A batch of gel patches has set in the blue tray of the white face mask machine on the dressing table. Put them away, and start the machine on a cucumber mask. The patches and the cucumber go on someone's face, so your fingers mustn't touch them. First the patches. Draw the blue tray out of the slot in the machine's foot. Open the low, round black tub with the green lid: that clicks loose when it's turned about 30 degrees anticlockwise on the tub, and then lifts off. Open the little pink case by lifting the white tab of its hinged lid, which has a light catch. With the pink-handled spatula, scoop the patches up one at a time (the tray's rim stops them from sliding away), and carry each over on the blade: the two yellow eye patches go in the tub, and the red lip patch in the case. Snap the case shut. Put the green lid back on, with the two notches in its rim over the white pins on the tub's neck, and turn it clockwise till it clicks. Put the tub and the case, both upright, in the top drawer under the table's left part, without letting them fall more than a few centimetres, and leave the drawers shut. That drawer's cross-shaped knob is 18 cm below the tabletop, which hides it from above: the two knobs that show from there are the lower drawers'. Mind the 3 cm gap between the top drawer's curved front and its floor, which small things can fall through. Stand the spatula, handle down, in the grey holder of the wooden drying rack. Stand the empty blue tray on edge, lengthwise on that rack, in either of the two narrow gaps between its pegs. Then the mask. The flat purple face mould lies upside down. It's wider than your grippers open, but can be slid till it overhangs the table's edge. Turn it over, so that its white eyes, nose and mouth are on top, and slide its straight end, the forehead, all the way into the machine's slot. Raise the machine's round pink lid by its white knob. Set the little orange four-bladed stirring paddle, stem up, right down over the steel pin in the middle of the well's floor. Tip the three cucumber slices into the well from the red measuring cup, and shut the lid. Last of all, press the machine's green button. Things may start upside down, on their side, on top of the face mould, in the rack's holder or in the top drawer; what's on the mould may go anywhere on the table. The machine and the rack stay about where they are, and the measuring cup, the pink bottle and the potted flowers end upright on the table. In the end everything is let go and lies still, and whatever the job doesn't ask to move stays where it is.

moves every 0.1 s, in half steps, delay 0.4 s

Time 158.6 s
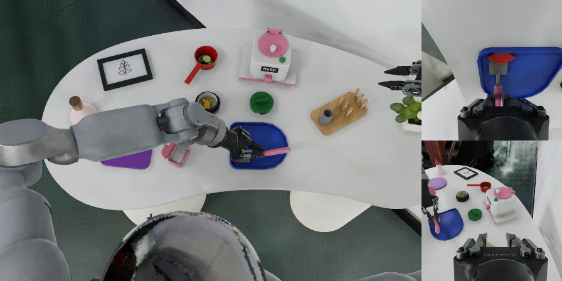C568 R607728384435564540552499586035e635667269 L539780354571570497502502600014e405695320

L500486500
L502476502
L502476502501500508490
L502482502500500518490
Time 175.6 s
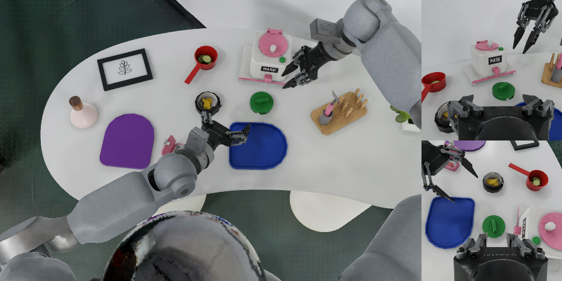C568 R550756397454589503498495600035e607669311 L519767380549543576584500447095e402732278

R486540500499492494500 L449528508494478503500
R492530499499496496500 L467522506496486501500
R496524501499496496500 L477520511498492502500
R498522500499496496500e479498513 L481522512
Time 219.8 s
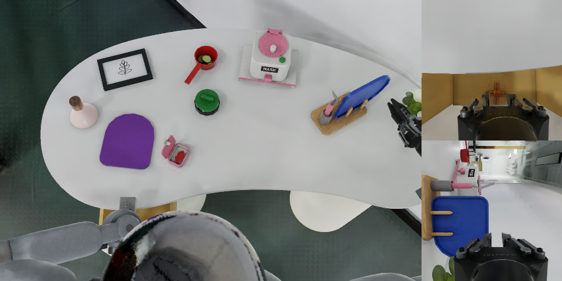C568 R617743377451498587501400498019e636668263 L448834308498599516600502501033e375712269

hold
L502500500500500502468
L502500500500500502468
L502500500500500500478
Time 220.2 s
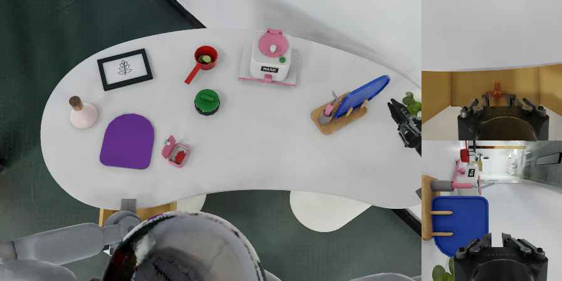C568 R617743377451498587501400498019e636668263 L448838308498599515600502501033e376713269

L498500500502500500488
L498500500500500500488
L498500498500500500488
L498478500
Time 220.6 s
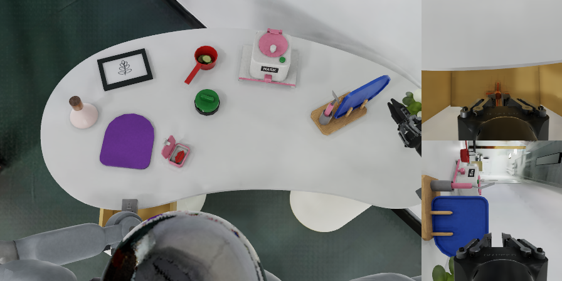C568 R617743377451498587501400498019e636668263 L448838308497599515600503501013e376714269

L498458500
L502428504e478476487
L505408507e474470485
L505402505
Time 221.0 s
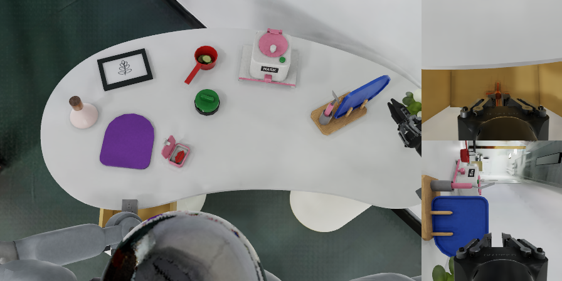C568 R617743377451498587501400498019e636668263 L448837308497599516600503501013e376713269

L506404503
L507402507
L507402509
L505402507500502498490
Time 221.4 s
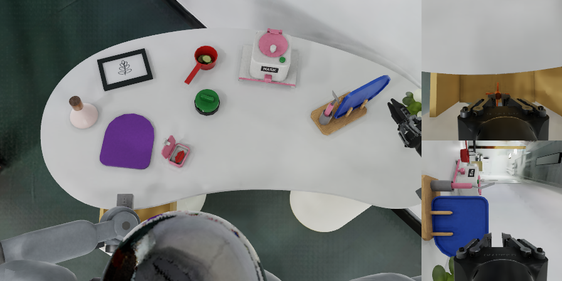C568 R617743377451498587501400498019e636668263 L447824308496599516600503502013e372708267

L505402505498502498490e484472500
L505402507494500499490e489474505
L506404503490500499490
L503406510492502499490
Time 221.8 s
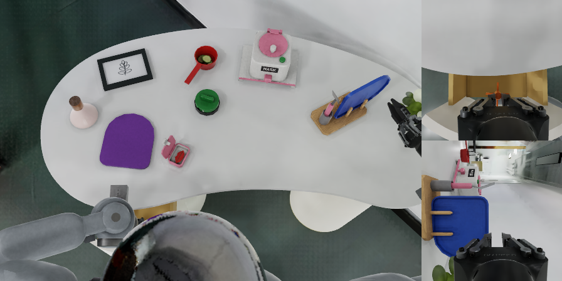C568 R617743377451498587501400498019e636668263 L447805308497599515600503502013e367701267

L501408510492502499490
L507430495498514498490
L514450484506528497490e488460516
L531462492504538498490e503478536
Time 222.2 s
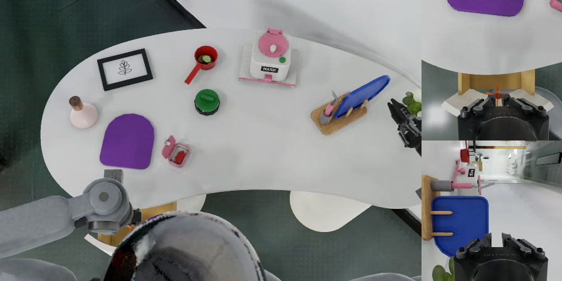C568 R617743377451498587501400498019e636668263 L447787307497600508600503502013e365695269

L545464519504540499490
L552474544504532498490
L549484552504526498490
L544488561504524499490e534494574
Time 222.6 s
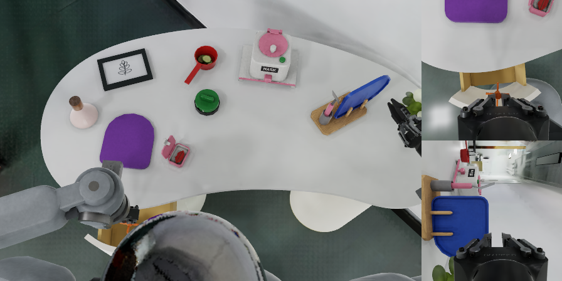C568 R617743377451498587501400498019e636668263 L449774306499600506599502488013e364691273

L542492561502522500490e536490574
L541494565502520500490
L540496563502518500490
L526498543502512500490
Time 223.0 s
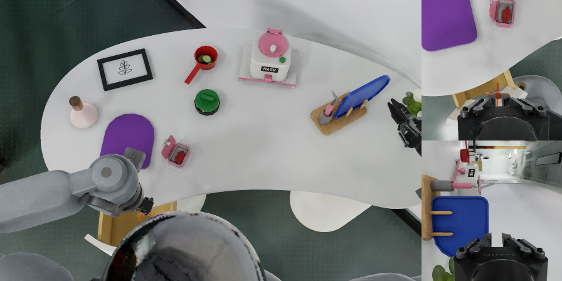C568 R617743377451498587501400498019e636668263 L459769313502600508594501466013e369693284

L518500548504512501490e522416566
L529502555502516502490
L531498573504516501490
L516500550502510502490e539414552
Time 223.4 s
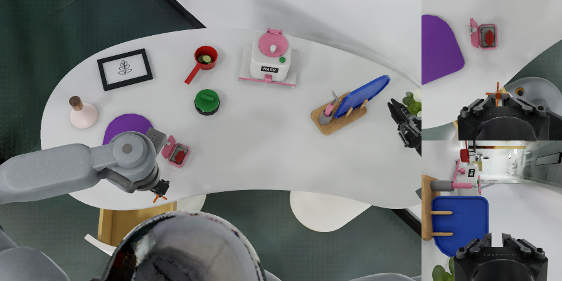C568 R617743377451498587501400498019e636668263 L468768325505600509588500453013e376687300

L512502551502510504490e544412547
L524504560502514502490
L528502575504516501490
L513502553504510501490e556426531
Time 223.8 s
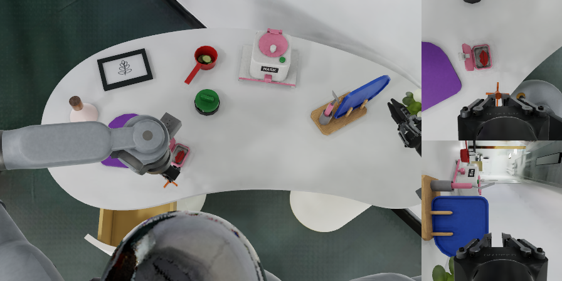C568 R617743377451498587501400498019e636668263 L475769334506599509583500444013e384669314

L513504553504510501490
L522508560502514500490
L527508573502516500490e589432531
L513502557504510501490e569442520
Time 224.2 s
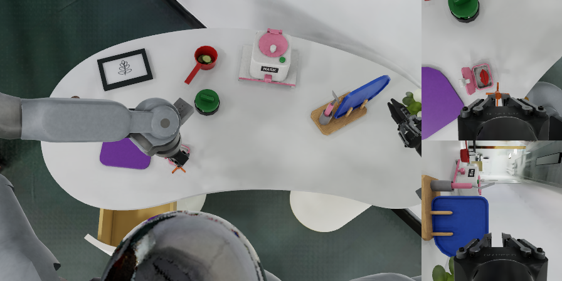C568 R617743377451498587501400498019e636668263 L480770345508599510577500436013e396652323

L510506559504512503490
L516512561502516502490
L518514566502516500490
L511510553502512500490
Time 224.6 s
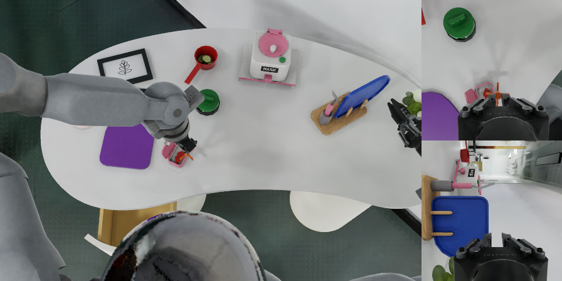C568 R617743377451498587501400498019e636668263 L486771355510599509570500429013e409642328

L506508546504510499490
L505510536502510500490e545484506
L503512526500508500490e553478505
L502504528504508501490
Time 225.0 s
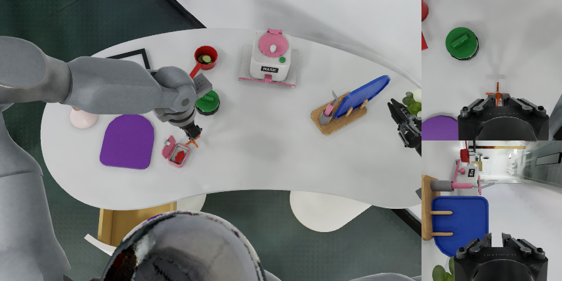C568 R617743377451498587501400498019e636668263 L489774365511599509561501421013e420638331

L499502526504506501490
L502504518e532488502
L503506512500504500490e536486501
L500502514
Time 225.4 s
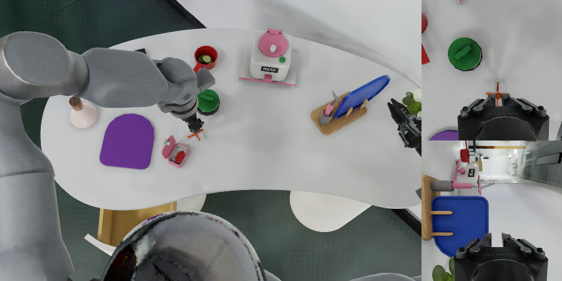C568 R617743377451498587501400498019e636668263 L491776371512599509556501417013e428636332

L498500518502504500490
L502500516
L501502508e520494499
Le518492500
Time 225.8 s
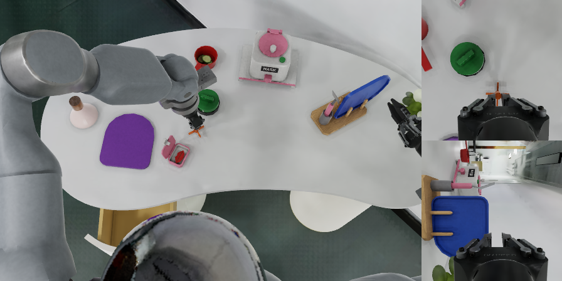C568 R617743377451498587501400498019e636668263 L491778374512599509553502415013e433635333

hold
L501496504
L502498502
L502498502
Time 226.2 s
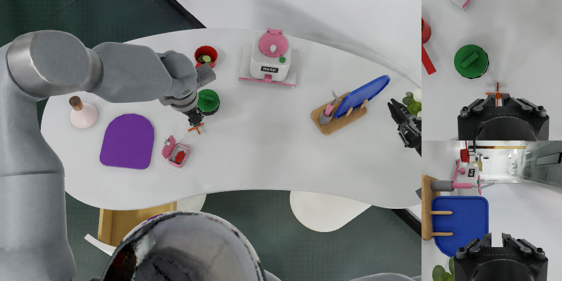C568 R617743377451498587501400498019e636668263 L491778376512599510551502414013e435635333

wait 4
L500508500500500502490
L500520500502500504490
L500524498
L499522494
L498510500
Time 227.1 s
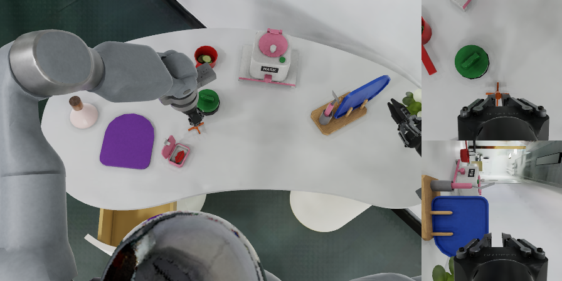C568 R617743377451498587501400498019e636668263 L491778377512599510551503414013e436635333

L498506500
L500502498500500500522
L500504498498500500522
L500504498498500500519
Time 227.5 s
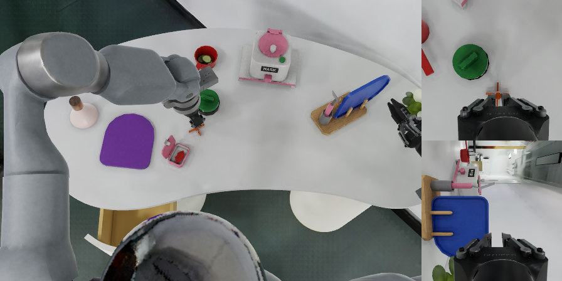C568 R617743377451498587501400498019e636668263 L491781377511599511551504414013e437637334

L498502498500500500506
L498502496
L498504496
hold
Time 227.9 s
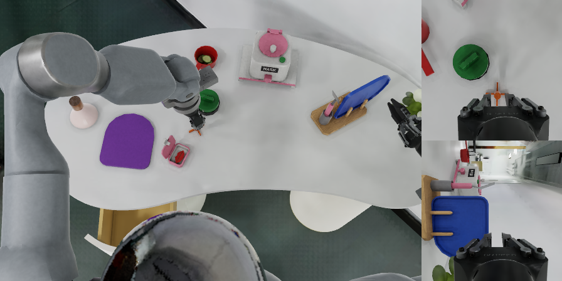C568 R617743377451498587501400498019e636668263 L492781377511599511552504414030e437637334

hold
L494476497
L491452495
L492448497501510490500
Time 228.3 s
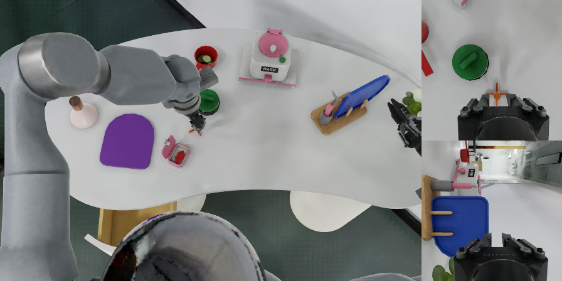C568 R617743377451498587501400498019e636668263 L492782377511599511551504414033e437636333

L495460493499522480500
L476470487499526478500
L472470487499528476500
L462472485499528474500
L456476483501526474500
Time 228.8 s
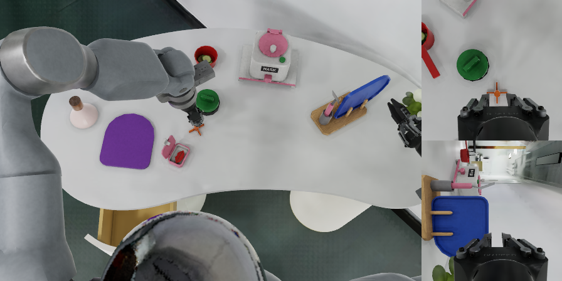C568 R617743377451498587501400498019e636668263 L491773377517598511547502412033e432631331

L449480482501526474500
L449482478499528474500
L445486483499528476500
L446492485501526476500e431540479
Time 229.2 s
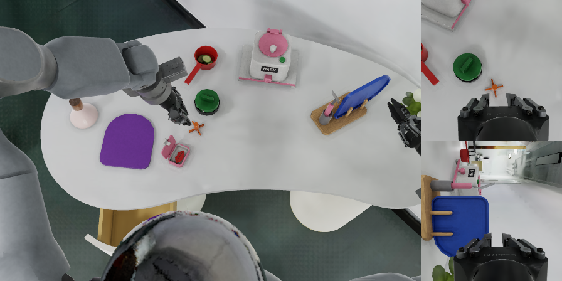C568 R617743377451498587501400498019e636668263 L485767375536593506527495404033e418629327

L449498482501526476500e435550482
L456500483501526474500
L475500493500516484500
L475504495500514486500
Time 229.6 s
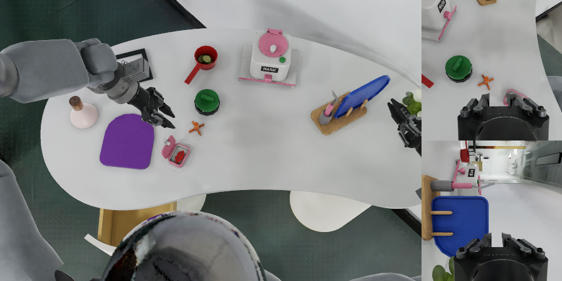C568 R617743377451498587501400498019e636668263 L476763370554584496504492400033e405631323

L480502486501520480500
L475510491500514486500
L483510492500516486500
L495506493502520484500
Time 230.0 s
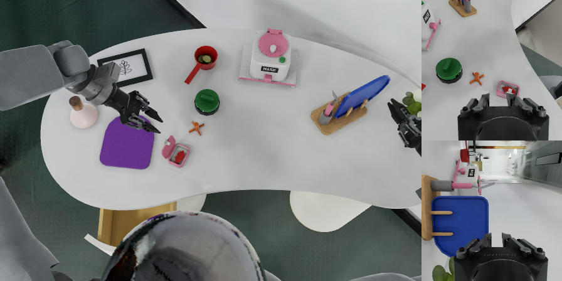C568 R617743377451498587501400498019e636668263 L469763367565575486487493401033e396640321

L491512493500516486500e490558501
L498510496500512488500e488554498
L502508500500510488500
L503510496501510490500
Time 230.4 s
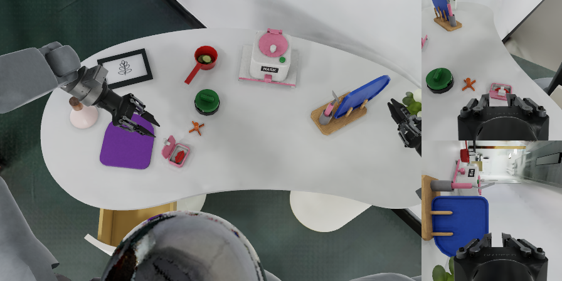C568 R617743377451498587501400498019e636668263 L466764364571567477472496404033e394648322

L508510497501510490500
L506506497501508492500e496538497
L502504500e491526493
hold
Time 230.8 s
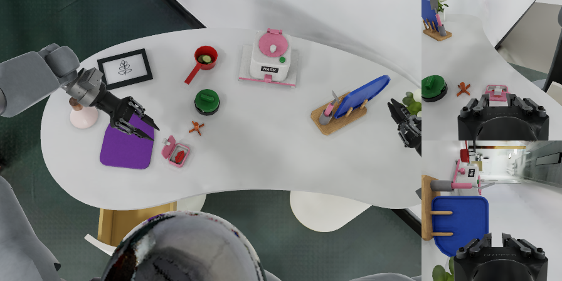C568 R617743377451498587501400498019e636668263 L465765362574560470463499407033e394657322

hold
hold
hold
hold
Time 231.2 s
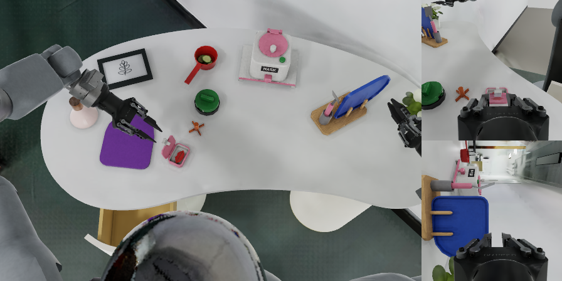C568 R617743377451498587501400498019e636668263 L467766361575557467459502409033e394662322

L515514490
L530526484
L532524480
L524516483e493522493
L511508493e489520491
L508500499
L502498500500498500466
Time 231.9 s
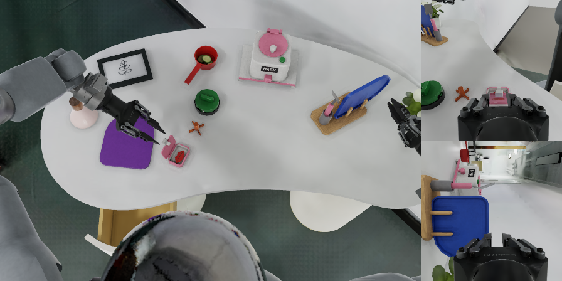C568 R617743377451498587501400498019e636668263 L470769360576557467459502409033e394663322

L502498500498500500466
L502498500500500500477
L502500502500500500485
L502498500500500500485
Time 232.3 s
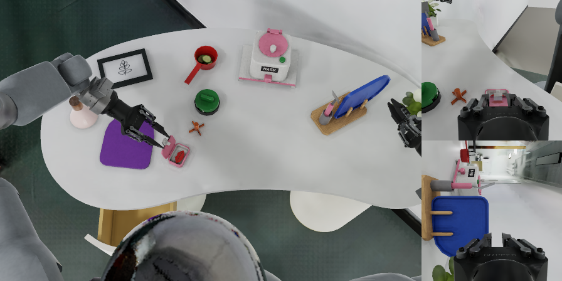C568 R617743377451498587501400498019e636668263 L472771359575557467459501409028e393666322

L502498500500500500485
L508498499505500511490
L514498496511500523490
L519498490514502530490
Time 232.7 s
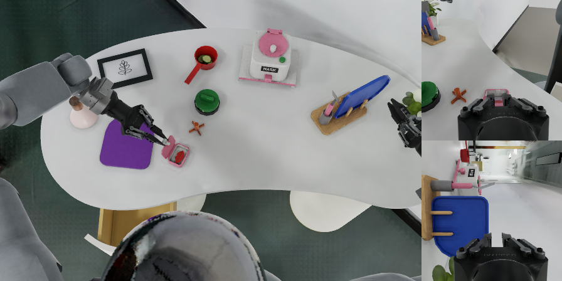C568 R617743377451498587501400498019e636668263 L472771359575557467459501409016e393665322

L520498481514502532490e493444493
L520498479514502532490e497450494
L525496477514502530490
L524500479514504532490
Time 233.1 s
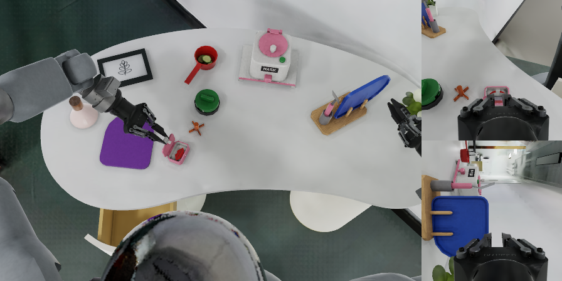C568 R617743377451498587501400498019e636668263 L473771360568567471460501408016e393659322

L524500481514504532490
L520504481514504532490
L518506482516504534490e543474519
L518508484516504534490e549480522
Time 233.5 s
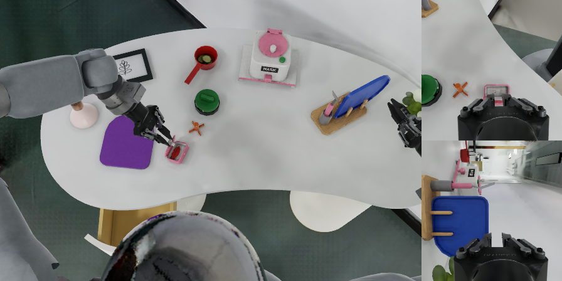C568 R617743377451498587501400498019e636668263 L475771358549585480460502408016e394649322

L522506483514502532490
L520506483512502531490
L516508486512502529490
L509506489506502515515
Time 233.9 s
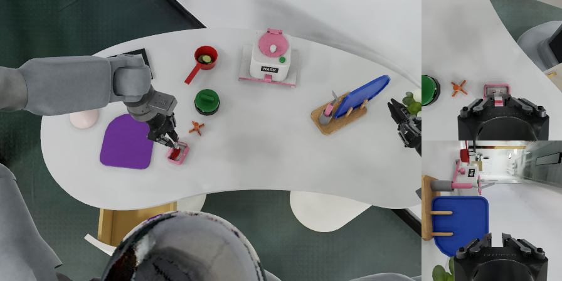C568 R617743377451498587501400498019e636668263 L478772357526596491459502409016e403641325

L505502493502502504515
L498500498500500500513
hold
hold
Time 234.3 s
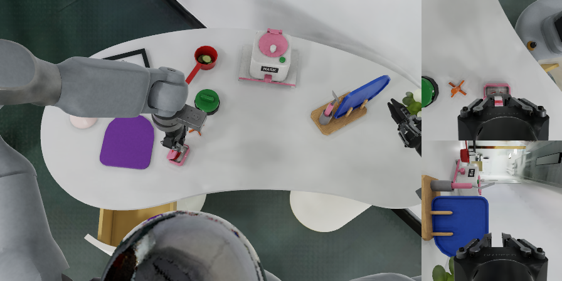C568 R617743377451498587501400498019e636668263 L481774355506600500458502409016e415638330

hold
hold
L500486498
L502474498
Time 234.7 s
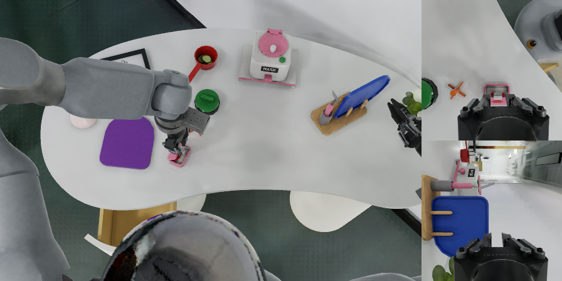C568 R617743377451498587501400498019e636668263 L481774355505600500458502409029e416638330

L491488505497500490500e487480490
L479510511492500483500e466498488
L479532509495498491500
L500538502
L511526493
L510520499
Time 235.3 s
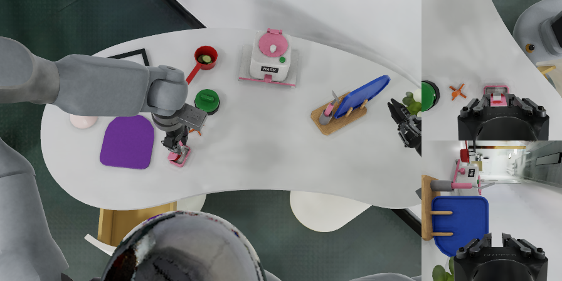C568 R617743377451498587501400498019e636668263 L481771354510599497457502410029e415636329

L512520500
L511522495
L512516497
L508510499
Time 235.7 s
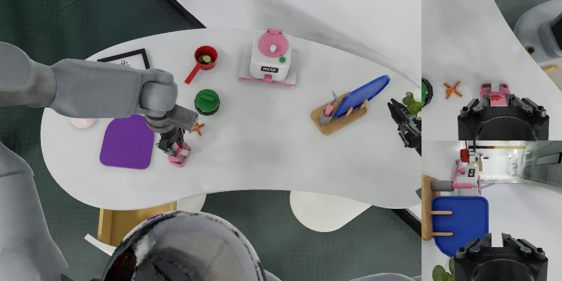C568 R617743377451498587501400498019e636668263 L479777355513599496458501409029e413639329

L506510501
L504512501
L504510499
L502510500e513496504
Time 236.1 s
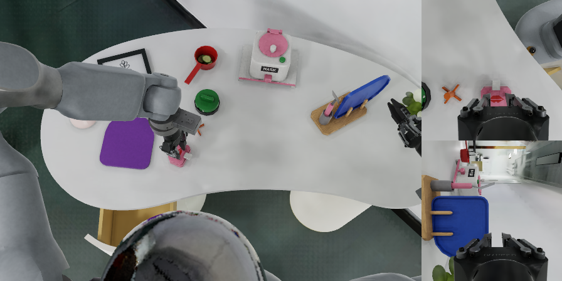C568 R617743377451498587501400498019e636668263 L481781354513599496458502409029e415642330

L504514499e515498504
L500516498
L498514496
L498514496
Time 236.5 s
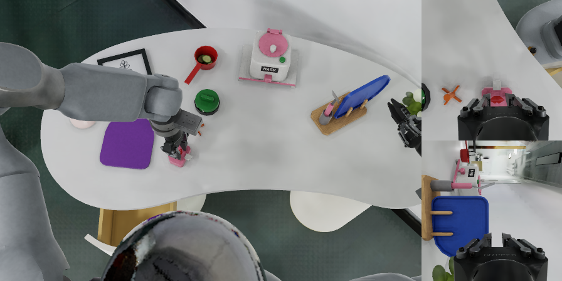C568 R617743377451498587501400498019e636668263 L482782354513599496458502409029e415642331

L498514496
L498514496
L498514496
L498514496
L498514496
L498514496
L498514496
L498514496
L494500497
L490486499
L485488506500500500540
L486494516500500500540
L489500511500500500540
L497500508502500500521
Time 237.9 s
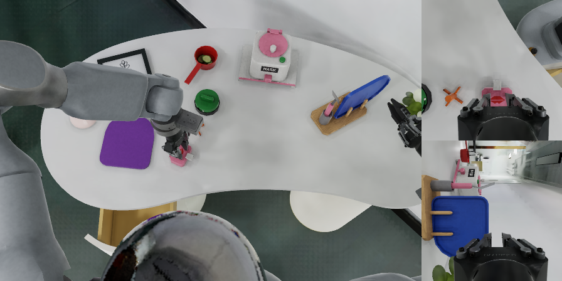C568 R617743377451498587501400498019e636668263 L482781354513599496458502409029e417641331

L500512502500500500509
L500522502
L500530500
L500530502
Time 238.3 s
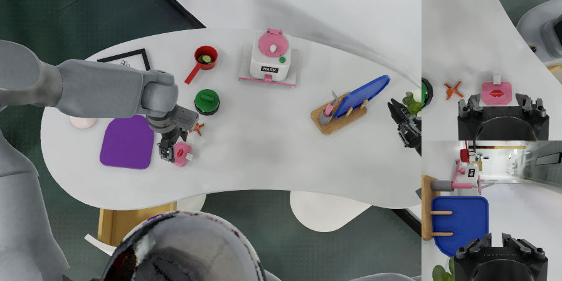C568 R617743377451498587501400498019e636668263 L480780356513599496458502409074e415640330

L500518502
L500508502
L502502502502502500460
L502502502502502500460
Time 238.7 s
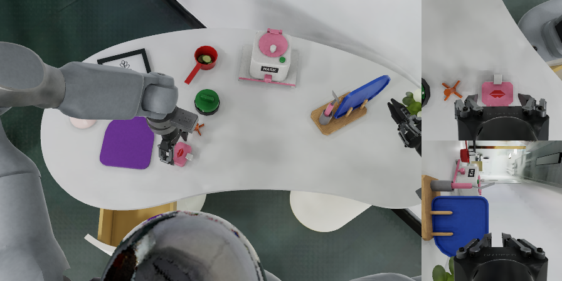C568 R617743377451498587501400498019e636668263 L479784356513599496459501409079e416643331

L502502498500502500460
L502502498500500500460
L502502498500500500460
L502502498500500500460
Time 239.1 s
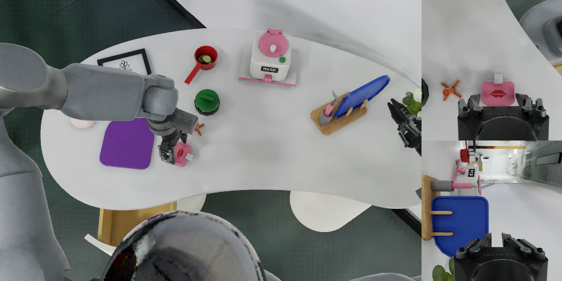C568 R617743377451498587501400498019e636668263 L479786357513599496459502409066e416644331

L502486498
L502472498
L500468498500488500490
L500474498500474502490
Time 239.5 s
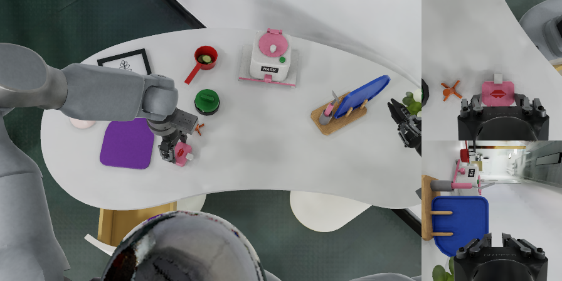C568 R617743377451498587501400498019e636668263 L479786357513599496458502409062e416644331

L497480490500468502490
L496478486500466500490
L491480479498464500490
L491482477500464500490e478484487
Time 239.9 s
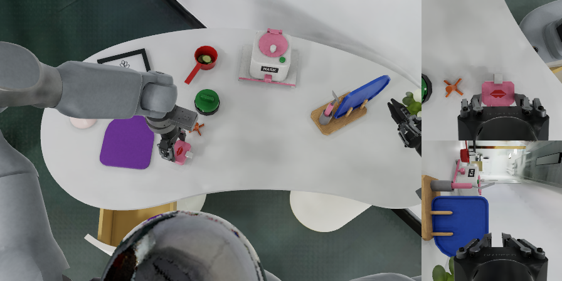C568 R617743377451498587501400498019e636668263 L479781356513599497465501406062e414641330

L488484471500464500490e480480486
L480486468499466504490
L475490463498464502490
L481490460500464500490
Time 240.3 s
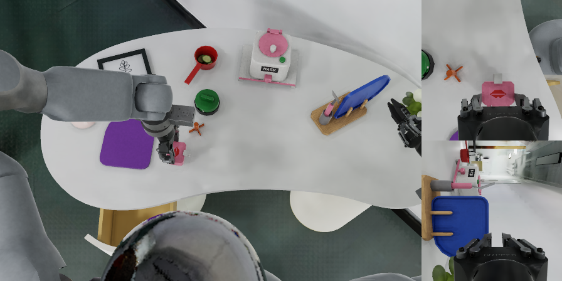C568 R617743377451498587501400498019e636668263 L477777353513599499491501400062e408641328

L474492457500466502490e496462486
L474494453499466504490e490470485
L472494453499466504490
L471496449498466502490
